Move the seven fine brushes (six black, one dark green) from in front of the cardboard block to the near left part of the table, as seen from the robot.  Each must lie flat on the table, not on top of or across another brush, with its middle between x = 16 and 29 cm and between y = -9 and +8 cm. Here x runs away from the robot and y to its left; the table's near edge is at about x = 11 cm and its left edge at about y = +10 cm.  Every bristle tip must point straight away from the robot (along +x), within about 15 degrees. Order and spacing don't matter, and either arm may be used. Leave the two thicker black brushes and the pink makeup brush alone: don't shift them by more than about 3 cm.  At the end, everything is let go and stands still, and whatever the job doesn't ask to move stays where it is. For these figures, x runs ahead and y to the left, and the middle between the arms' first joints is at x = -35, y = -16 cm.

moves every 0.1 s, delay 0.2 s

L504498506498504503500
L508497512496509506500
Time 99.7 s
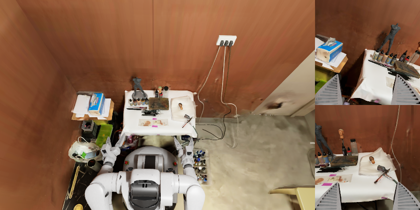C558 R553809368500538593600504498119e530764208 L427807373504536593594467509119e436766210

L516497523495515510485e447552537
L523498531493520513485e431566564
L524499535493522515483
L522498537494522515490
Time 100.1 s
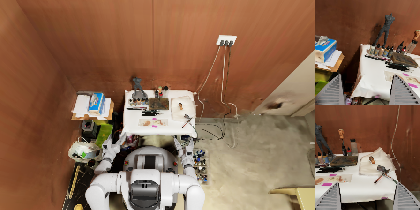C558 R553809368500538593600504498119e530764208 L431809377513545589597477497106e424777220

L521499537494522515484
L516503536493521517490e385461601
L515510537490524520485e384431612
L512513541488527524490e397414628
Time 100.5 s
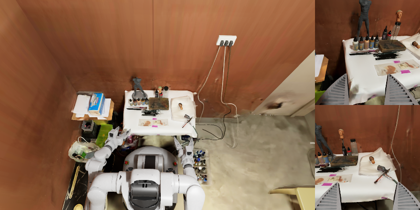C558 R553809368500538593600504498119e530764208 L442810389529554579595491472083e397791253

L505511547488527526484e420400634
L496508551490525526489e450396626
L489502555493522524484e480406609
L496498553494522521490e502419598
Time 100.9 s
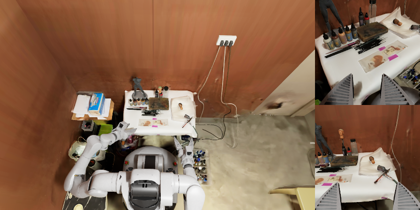C558 R553809368500538593600504498119e530764208 L455819397540571558581502441060e372772289

L501497555494522520485e517426594
L506497555493524520490e531426593
L509498556493525521484e545424591
L513496559493527521489e560422588
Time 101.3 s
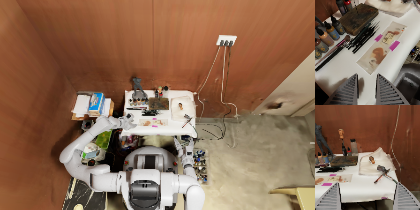C558 R553809368500538593600504498119e530764208 L459826408536585539560510421038e372748322

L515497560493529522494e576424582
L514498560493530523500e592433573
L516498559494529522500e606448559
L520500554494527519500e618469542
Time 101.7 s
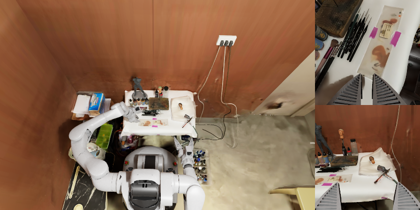C558 R553809368500538593600504498119e530764208 L465834420526595518533509406023e391731347

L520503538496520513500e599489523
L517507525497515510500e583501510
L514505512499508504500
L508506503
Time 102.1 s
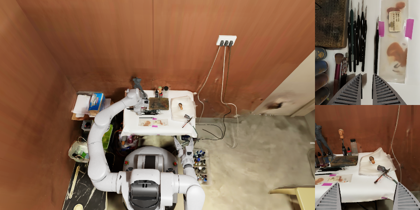C558 R553809368500538593600504498119e530764208 L470838436507600505502505400023e425721361

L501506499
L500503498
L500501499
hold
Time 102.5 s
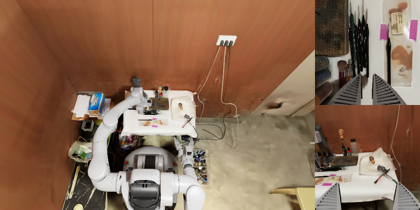C558 R553809368500538593600504498119e530764208 L473839438506600504498504400023e435722362

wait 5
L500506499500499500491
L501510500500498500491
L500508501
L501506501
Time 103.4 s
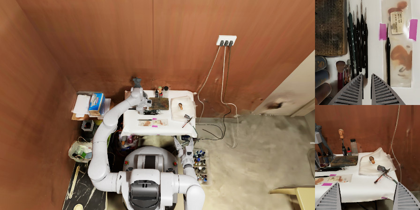C558 R553809368500538593600504498119e530764208 L472840437506600504498504400016e435723362

L501507501
L501506501
L501505501e508499499
L501505502e509498499
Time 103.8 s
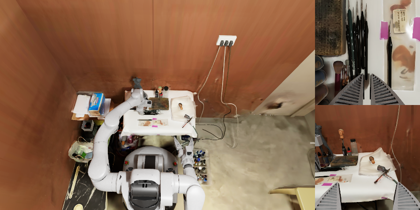C558 R553809368500538593600504498119e530764208 L472843437505600504499504400014e437725361

L502499505
L502501503
L502502502
L501502501
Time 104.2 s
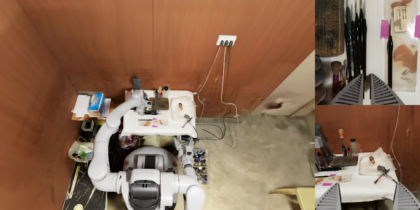C558 R553809368500538593600504498119e530764208 L472845437505600504499504400014e439725361

L501502501
L501503500
L501503500
L501503500e506499499
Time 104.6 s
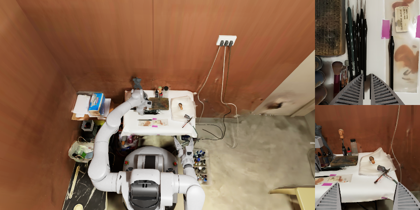C558 R553809368500538593600504498119e530764208 L472845438505600504499504400014e440725361

L501503500e506499499
L501503500
L501503499
L501503499
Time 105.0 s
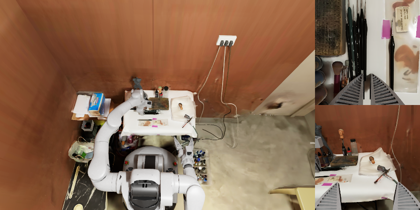C558 R553809368500538593600504498119e530764208 L472845438505600504499504400013e441724361

L501503499
L501503499
L501503499
L501503499
L501503499
L501503499
L501503499
L501503499
L501503499
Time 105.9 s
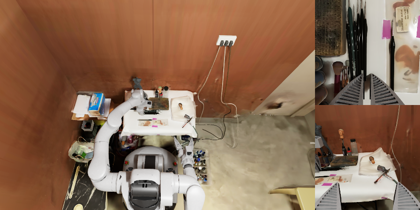C558 R553809368500538593600504498119e530764208 L472845438505600504499504400013e441724361

L501502499500500500496
L501501499
L501501498499500500495
L501501496499500500495
L501501497
L501501498
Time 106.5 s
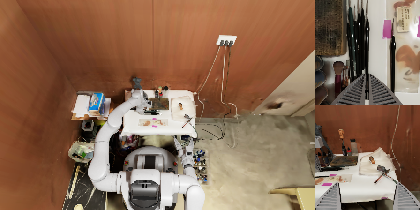C558 R553809368500538593600504498119e530764208 L472845438505600505499505400002e441724361

L501501498
L501501498
L501495498
L501489498
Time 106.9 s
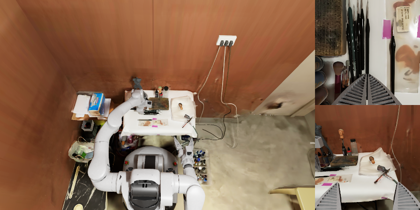C558 R553809368500538593600504498119e530764208 L472845438505600505499505400000e441724361

L499481496
L498476494
L497479496
L497485498
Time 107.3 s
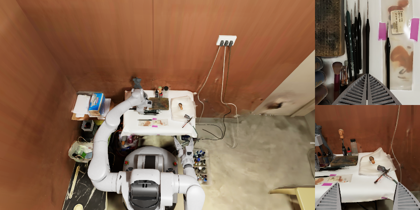C558 R553809368500538593600504498119e530764208 L473841436505600503498504400000e438721361

L498492500
L499496501
L501498501
L501498501e503495499
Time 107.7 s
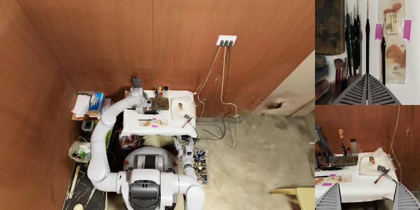C558 R553809368500538593600504498119e530764208 L472837435505600504498504400000e434716361

L501498502
L502495504
L502497502
L501498501
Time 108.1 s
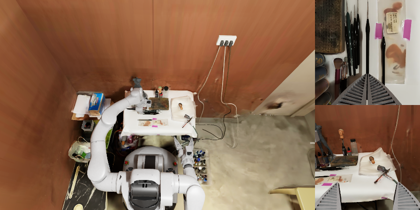C558 R553809368500538593600504498119e530764208 L471837434505600504499504400000e435716361

L501498501
L501498501
L501499501
L501499501
L501499501
L497496495500493499500
L492493488500487499500
L483492480500477500500
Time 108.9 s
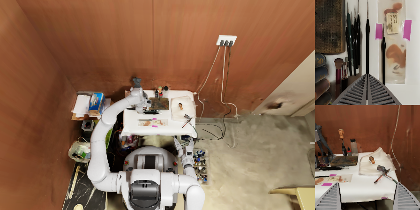C558 R553809368500538593600504498119e530764208 L471837434505600504500504400000e433715361

L477494474500471500500
L471498471499469500500
L470502470498468500500
L469507469498468501500
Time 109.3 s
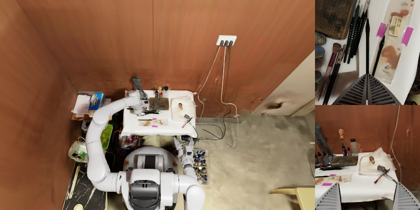C558 R553809368500538593600504498119e530764208 L467834427506600506533504406000e423712360

L467511466497469501500
L468504473499465501500e473492490
L463500473499459501500e467489486
L460501471499453501500e462488482
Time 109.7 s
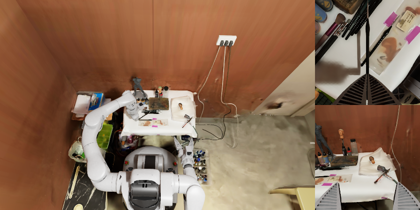C558 R553809368500538593600504498119e530764208 L459836417505600506563501422000e411715358

L456501469499448501500e456486478
L451504467497444501500e454487475
L447506465496442502500e453489472
L452508470496451502500e463491477
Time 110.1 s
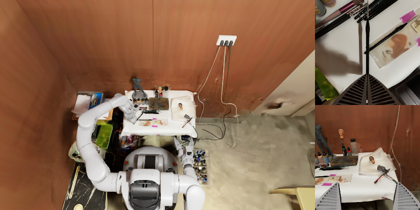C558 R553809368500538593600504498119e530764208 L453839411506600508585499447000e403713355

L465507480497467502500e477493484
L488504497501487501500
L500506502
L500507500
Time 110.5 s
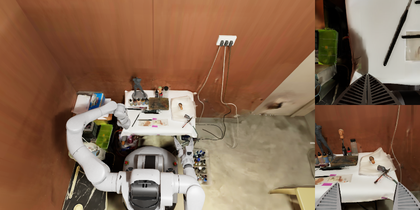C558 R553809368500538593600504498119e530764208 L439843402500600505600500497000e392710349

L500507499e510491505
L500504500e512488505
L500500500500500500500
L500500500500500500500
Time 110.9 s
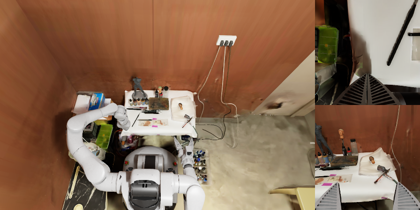C558 R553809368500538593600504498119e530764208 L438846401499600505600501499000e393710349

L501497503
L501497503
L500498502
L500498502
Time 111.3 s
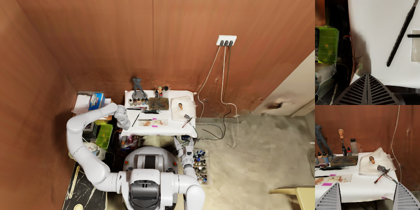C558 R553809368500538593600504498119e530764208 L438846401499600505600501499000e392711349

L500494502500500500509
L500490501500500500509
L507487505500505500512
L513486510500510500507e521483509
L520489517500515499511e532484515
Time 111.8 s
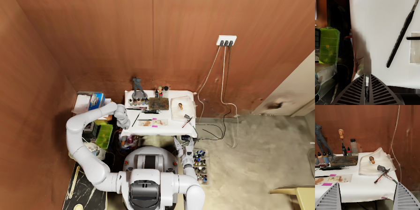C558 R553809368500538593600504498119e530764208 L438844402499600506600501498008e394709349

L522489523501517500509
L515494514500512500505
L513500508499510500500
L512503508499510500500
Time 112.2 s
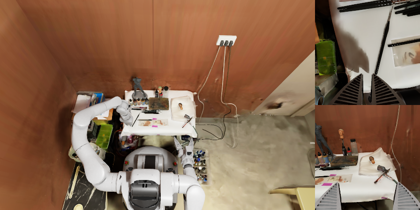C558 R553809368500538593600504498119e530764208 L445839409501600506598501480019e403705353

L513503506499509500500
L510503504499507500500
L508503503499506500500
L506504501499505500500
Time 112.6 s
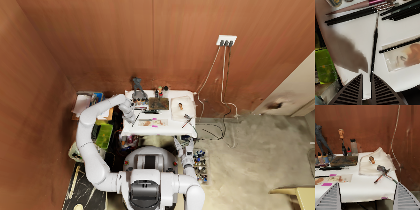C558 R553809368500538593600504498119e530764208 L449839413502600506595501468019e410707356

L505504500499504500500
L504504500499503500500
L504504500499503500500
L504505500499503500500
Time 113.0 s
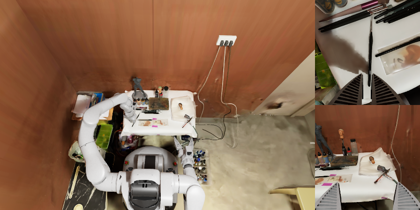C558 R553809368500538593600504498119e530764208 L452840415502600506593501463019e413708358

L505505500499503500500
L503503498
L501502497
L500501497
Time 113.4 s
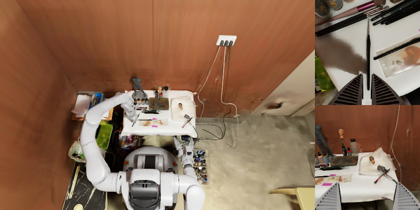C558 R553809368500538593600504498119e530764208 L453841416502600506591501460019e416709358

L500501497
L501501497
L501501497
L500501497
L500501497
L501501497
L500501497
L500501497
L500501497
L500501497
L501504496
L501507496
L501507497
L501507499
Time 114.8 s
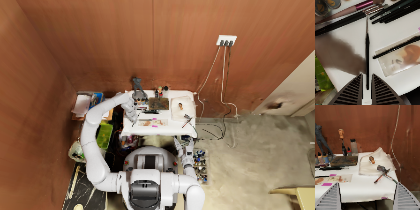C558 R553809368500538593600504498119e530764208 L453842415502600505591500459019e416709359

L500507500
L500506500
L501505501
L501504501
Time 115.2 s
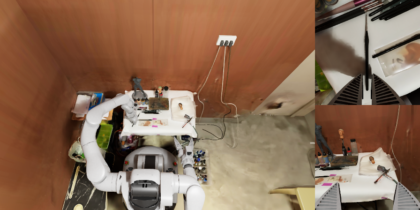C558 R553809368500538593600504498119e530764208 L453844415502600505591500459019e416711359

L501503501
L500502501
hold
hold
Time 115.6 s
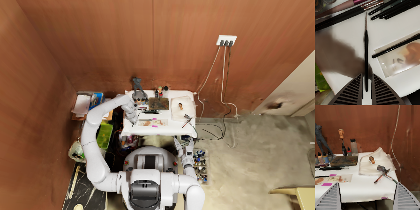C558 R553809368500538593600504498119e530764208 L453845415502600505591500459019e416711359

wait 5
L500501500
L500502500
L500502500
L500502501
hold
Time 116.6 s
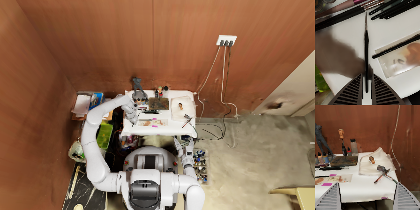C558 R553809368500538593600504498119e530764208 L453846415502600505591500459019e416712359

hold
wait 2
L500502501501500500495
L500502501501500500495
L500502501500500500494
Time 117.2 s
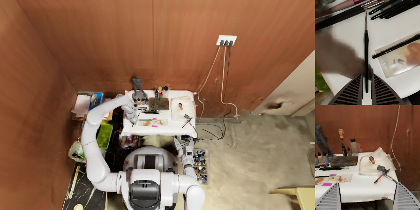C558 R553809368500538593600504498119e530764208 L453846415502600505591500459018e416712359

L499500502500500500495
L499499501501500500495
L499497500501500500495
L499497500500500500495
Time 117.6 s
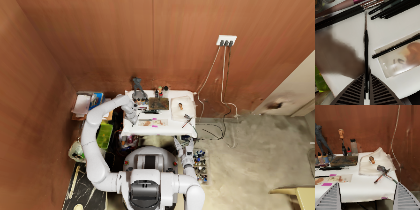C558 R553809368500538593600504498119e530764208 L453846415502600505591500459007e416712359

L500498501
hold
hold
L500494499500500500507
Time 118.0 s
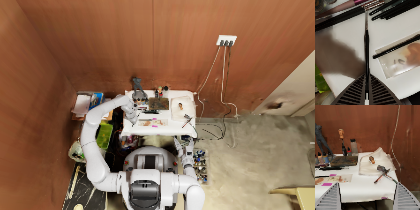C558 R553809368500538593600504498119e530764208 L453846415502600506591500459004e415711359

L500490499
L499487500
L499486500
L499491500
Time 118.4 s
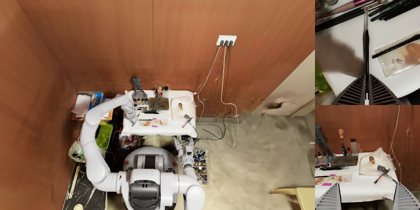C558 R553809368500538593600504498119e530764208 L453844415503600506591500459004e415710358

L499496500
L500498499
L500498499
hold
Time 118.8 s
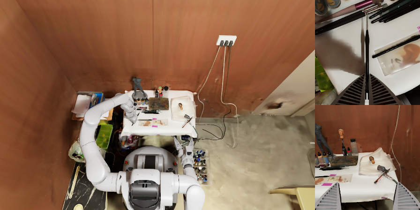C558 R553809368500538593600504498119e530764208 L453841415503600506591500459004e414709358

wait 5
L494498497500495500500
L489496494500491500500
L482498495501486500500
L479500494501483500500
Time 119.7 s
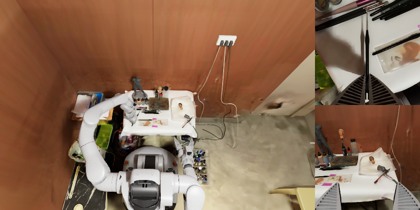C558 R553809368500538593600504498119e530764208 L452841413502600505593500463004e412708357

L485500497501489500500
L488501498501491500500
L488503496500489500500
L487504497501489500500
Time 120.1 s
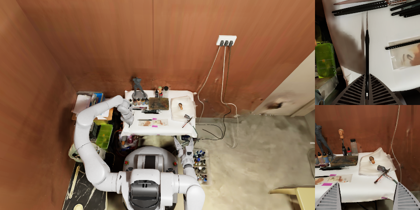C558 R553809368500538593600504498119e530764208 L445841410501600505598500479004e405707354

L490503499501492500500
L492503499500494500500e497495497
L493504499500495500500e500494499
L498502502501496499500
